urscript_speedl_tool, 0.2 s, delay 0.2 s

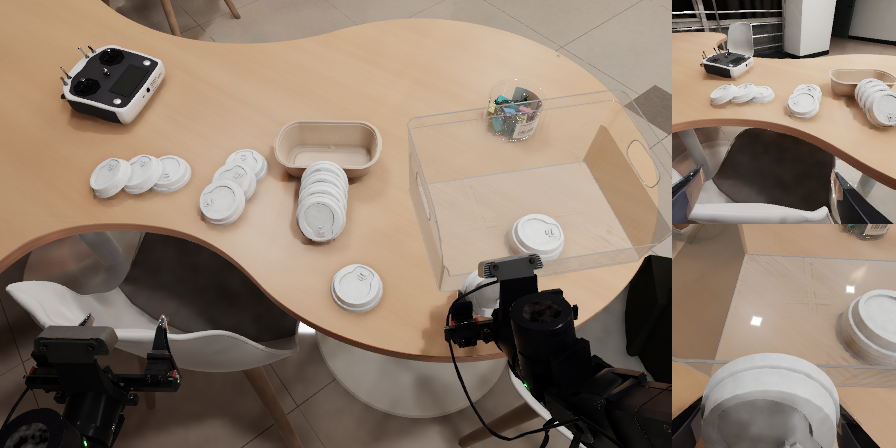R 190 657 319, -12 54 84, 99 1 14, 79. L -290 575 246, 2 17 98, 100 5 -3, 88. Camera 699, -4 83 56, 100 5 0

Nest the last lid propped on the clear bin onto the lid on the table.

speedl(in_tool([0.053, -0.013, -0.035, 0.00, 0.00, 0.00]), a=5) # right
rq_move(63) # right
speedl(in_tool([0.000, 0.000, 0.000, 0.00, 0.00, 0.00]), a=5) # left
rq_move(0) # left
